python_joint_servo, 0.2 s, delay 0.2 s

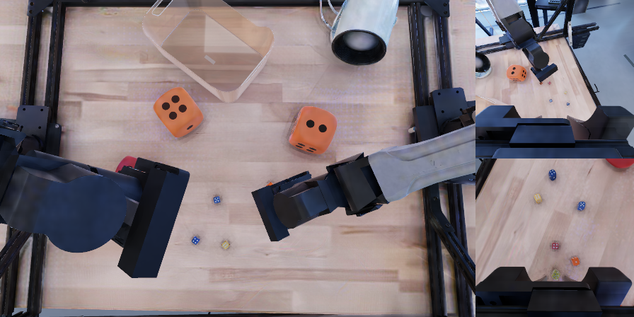R joints 16 109 59 -17 0 0, -124 -117 17, -14 38 -91, 94 34 0, 36. L joints -16 89 90 -51 -1 0, -128 106 256, -21 -61 -77, -94 33 0, 54. Camera -118 1 695, 12 1 -99, -3 -100 -1
right.servo_j([0.271, 1.898, 1.037, -0.289, -0.001, -0.001])
right.gripper.move(0.036)
left.servo_j([-0.271, 1.551, 1.573, -0.899, -0.009, -0.006])
left.gripper.move(0.054)

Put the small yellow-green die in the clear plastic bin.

right.servo_j([0.233, 1.839, 1.090, -0.374, 0.006, 0.005])
right.gripper.move(0.014)
left.servo_j([-0.392, 1.753, 1.618, -0.942, -0.005, -0.011])
left.gripper.move(0.045)
